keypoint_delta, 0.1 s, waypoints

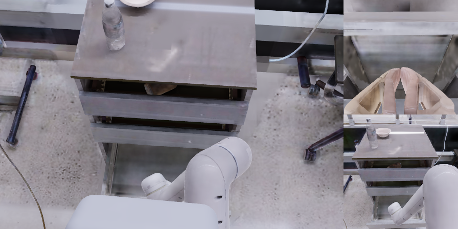R -39 1557 523, 2 94 35, -100 0 7, 0. Camera 1121, 0 88 48, 100 0 0

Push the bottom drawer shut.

R500550465501494514501494514
